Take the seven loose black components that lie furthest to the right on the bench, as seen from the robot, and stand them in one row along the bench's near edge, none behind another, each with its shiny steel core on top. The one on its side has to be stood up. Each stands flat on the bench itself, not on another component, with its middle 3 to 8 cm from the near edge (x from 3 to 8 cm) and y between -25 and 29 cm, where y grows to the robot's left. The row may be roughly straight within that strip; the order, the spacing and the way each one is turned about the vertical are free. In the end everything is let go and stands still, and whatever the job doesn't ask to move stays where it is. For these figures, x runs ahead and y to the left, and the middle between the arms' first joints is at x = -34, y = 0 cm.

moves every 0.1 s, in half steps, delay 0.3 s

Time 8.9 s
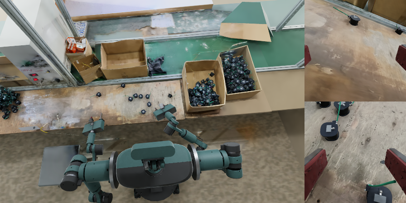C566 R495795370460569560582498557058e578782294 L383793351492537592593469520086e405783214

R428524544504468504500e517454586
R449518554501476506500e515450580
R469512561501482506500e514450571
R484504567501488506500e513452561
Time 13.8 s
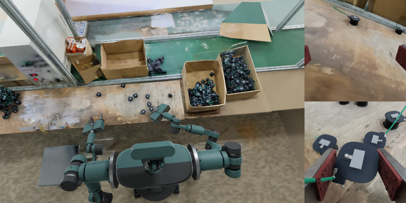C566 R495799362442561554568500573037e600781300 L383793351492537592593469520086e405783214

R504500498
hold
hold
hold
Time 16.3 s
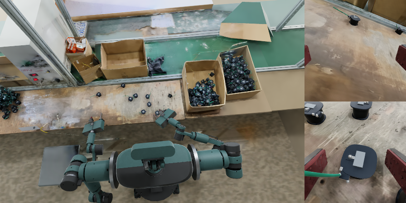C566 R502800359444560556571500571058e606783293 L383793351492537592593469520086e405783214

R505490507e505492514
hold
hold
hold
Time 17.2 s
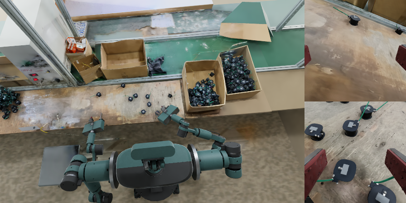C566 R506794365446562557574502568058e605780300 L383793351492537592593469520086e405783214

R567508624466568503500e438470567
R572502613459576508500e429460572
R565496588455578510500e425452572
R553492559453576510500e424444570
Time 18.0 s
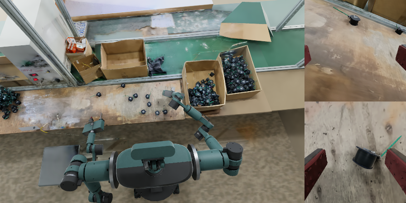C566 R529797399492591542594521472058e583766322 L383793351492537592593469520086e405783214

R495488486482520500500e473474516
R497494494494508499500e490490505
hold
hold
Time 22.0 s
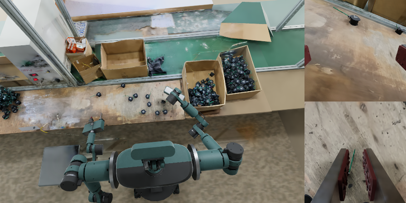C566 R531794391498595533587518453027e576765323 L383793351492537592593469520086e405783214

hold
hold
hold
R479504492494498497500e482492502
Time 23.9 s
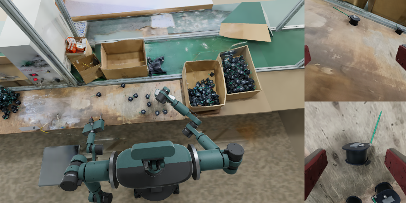C566 R515801385500598518592508460058e563758324 L383793351492537592593469520086e405783214

R500528504
R500528504
R502522504500500500494
R502516502500500500494
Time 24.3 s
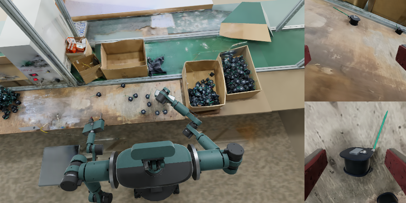C566 R515806386499598518592508461058e563760323 L383793351492537592593469520086e405783214

R500508502500500500460
R498502500500500500460
R500500500500500500473
R500500500500500500473
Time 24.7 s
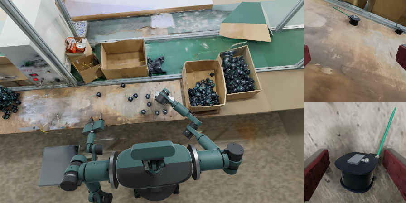C566 R515809386499598518592508461040e564760322 L383793351492537592593469520086e405783214

R500500500500500500473
R507472493
R511442485
R523430470514496497490
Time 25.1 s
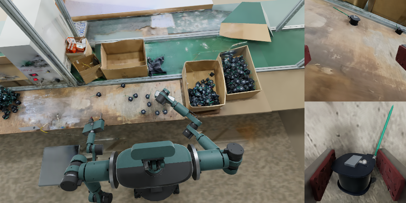C566 R515809386500598517592507461040e564761322 L383793351492537592593469520086e405783214

R534430459529490494490
R523466472518494496490
R507494493
hold
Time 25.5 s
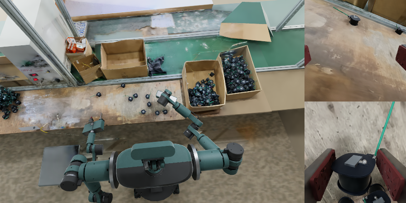C566 R520795380501596529593510465040e567763321 L383793351492537592593469520086e405783214

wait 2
R507500493514496497490
R515502485531492495490
R518506479535490493490
R518506479533490491490
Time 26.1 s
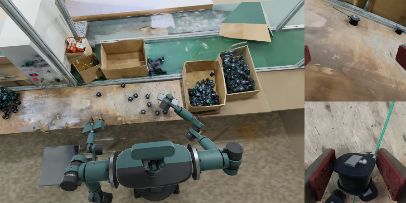C566 R521795379502594534594510467040e570768317 L383793351492537592593469520086e405783214

R518508479533490493490
R518508479535490493490
R518510479535490493490
R516510481533490493490
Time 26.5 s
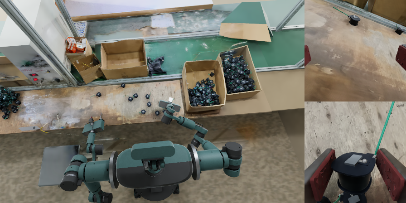C566 R525796375503582557596513477040e580776309 L383793351492537592593469520086e405783214

R516510481533490491490
R516510481535490491490
R516512481533490493490
R516514481533490493490
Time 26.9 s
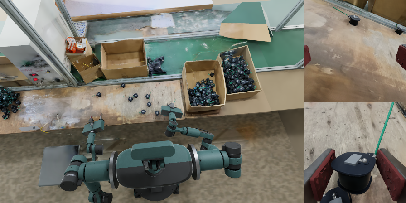C566 R528797371503564577598512487040e592781301 L383793351492537592593469520086e405783214

R514514483535490491490
R514514483535490491490
R514512483533488491490
R512514483533488491490
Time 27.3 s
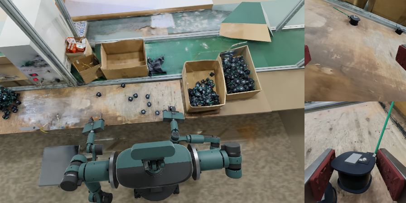C566 R531799368499539592600509497040e604782294 L383793351492537592593469520086e405783214

R511516487535490493490
R509516489535490491490
R505516492519494494490
R502518496
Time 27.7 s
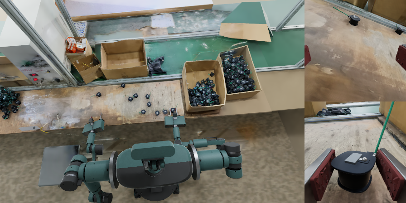C566 R534802365493514599600503506039e611782292 L383793351492537592593469520086e405783214

R500514500
R500510500
R500506500500500500520
R500502500500500500520
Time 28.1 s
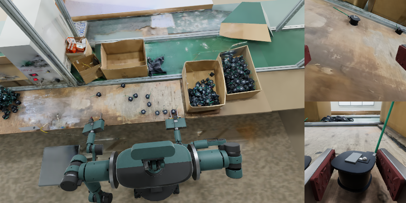C566 R535805364492509599600501508039e612782291 L383793351492537592593469520086e405783214

R500500500500500500512
hold
hold
hold
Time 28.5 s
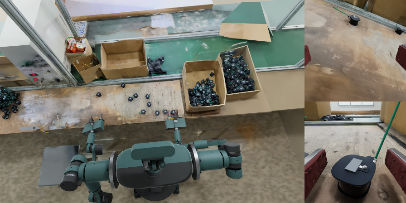C566 R535806364492509599600501508058e612782291 L383793351492537592593469520086e405783214

R501466488
R502432476
R504418454
R508418436
R503454460
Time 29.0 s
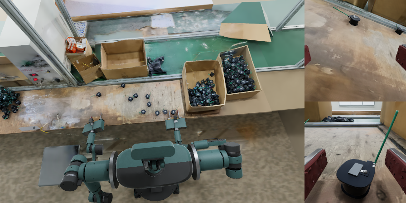C566 R534799361491509599600500509058e613782290 L383793351492537592593469520086e405783214

R501490490
hold
hold
L507506507498502500500e499504508
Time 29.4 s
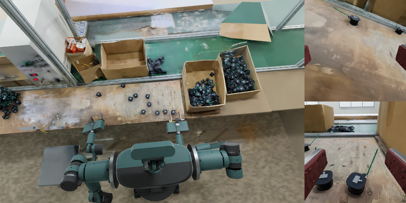C566 R535788353492509599600501508058e614782287 L383793351492537592593469520086e405783215

L530518527496508498500e500512528
L560532553492516497500e501524558
L590538576488522499500e500530586
L616536593486530501500e500532612
L636528600484538505500e498526632
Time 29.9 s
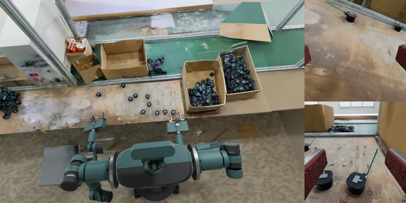C566 R535788353492509599600501508058e614782287 L392799359500542591594469514086e404786225

L648516601483544509500e499516646
L650504593485548515500e501502653
L645490583486550521500e501488653
L629480567488548527500e499474648
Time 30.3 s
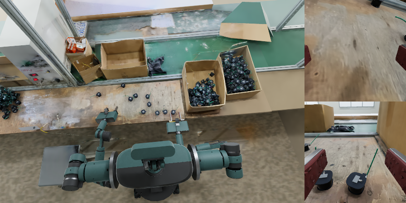C566 R535788353492509599600501508058e614782287 L418805376520553582596473493086e404790247

L606474553489546529500e500464635
L581474541492540527500e502458617
L558474531494532526500e502458595
L538478521496524522500e500466570
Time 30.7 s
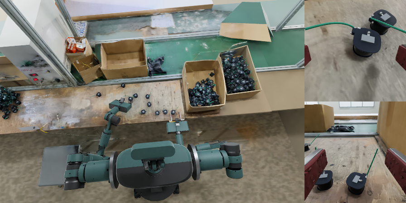C566 R535788353492509599600501508058e614782287 L447803391537568563590491458086e405785278

L519484512499512512500e500478540
L506494505e501492514
hold
hold
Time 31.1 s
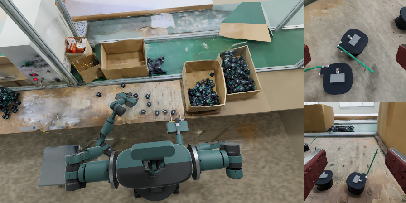C566 R535788353492509599600501508058e614782287 L454799395536574557584501446086e405780291

hold
hold
L507522511498502500472
L514544519498502500472
L514540521500500500485
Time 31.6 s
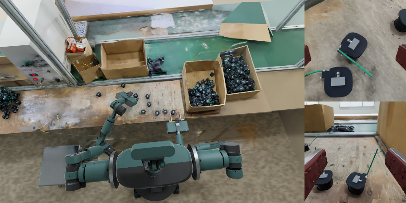C566 R535788353492509599600501508058e614782287 L454799395536574557584501446086e405779293

L514532521
L511520517500500500492
L507512511500500500493
L503504506500500500460
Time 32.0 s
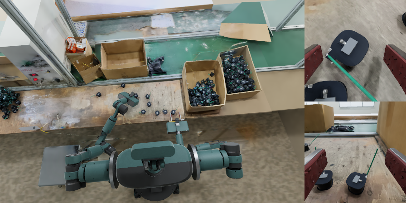C566 R535788353492509599600501508058e614782287 L457809399537575555583500444058e406779294

L502500502500500500460
L500500500500500500471
L500500500500500500471
L500500500500500500471
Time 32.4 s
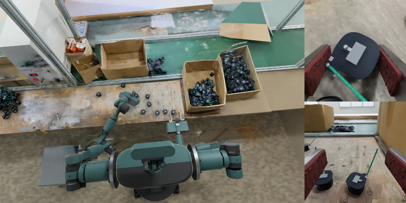C566 R535788353492509599600501508058e614782287 L458810400537575555583500445042e407778294

L495470492
L492442481
L485430467500486500490
L476432452500474500490
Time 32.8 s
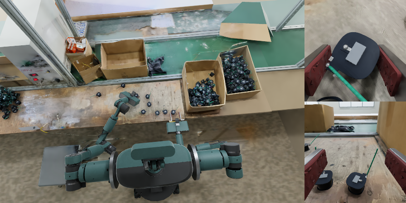C566 R535788353492509599600501508058e614782287 L457808399536575555583500445042e407778294

L487464469500484500490
L497494490
hold
hold
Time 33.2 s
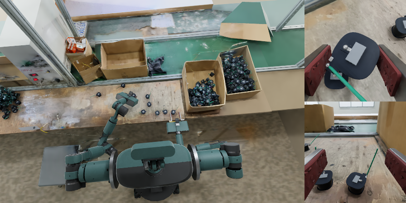C566 R535788353492509599600501508058e614782287 L454794393530574559589500454042e409779292

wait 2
L497506492500498502490e499506490
L485520467502494504490e497522462
L472534433502488504490e495538423
L460542404502482502490e493546393
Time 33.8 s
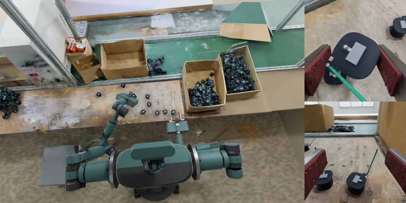C566 R535788353492509599600501508058e614782287 L453795391529575560590501456042e409782286

L452540385500478500490e493544373
L449534377498476500490e494534367
L450524385498478498490e495522375
L456514406498482496490e495510397
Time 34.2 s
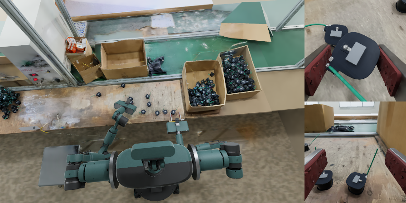C566 R535788353492509599600501508058e614782287 L445802371519574565595503469042e409788268

L471508441498488498490e498504436
L488504477e500500476
L499502494
hold
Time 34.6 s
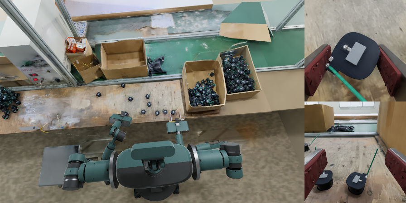C566 R535788353492509599600501508058e614782287 L437804355513574566598501480042e408791251

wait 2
L500514500498498498490
L500528500
L498524500
L498514500
